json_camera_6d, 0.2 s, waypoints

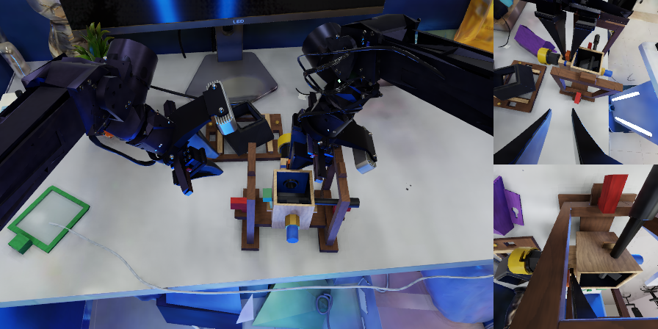R 75 -5 630, -35 57 75, -4 79 -62, 15. L -50 -4 591, 65 32 69, 25 77 -59, 30. Camera 607, 0 -61 -80
{"right": {"position": [0.075, -0.005, 0.630], "rotation": [0.937, 0.248, 0.248, -0.045, 0.785, -0.618], "gripper": 0.015}, "left": {"position": [-0.050, -0.004, 0.591], "rotation": [0.721, -0.555, -0.415, 0.249, 0.767, -0.592], "gripper": 0.030}}

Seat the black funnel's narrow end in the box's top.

{"right": {"position": [0.078, -0.012, 0.619], "rotation": [0.937, 0.247, 0.248, -0.044, 0.784, -0.619], "gripper": 0.014}, "left": {"position": [-0.050, -0.005, 0.591], "rotation": [0.721, -0.554, -0.416, 0.248, 0.767, -0.591], "gripper": 0.030}}
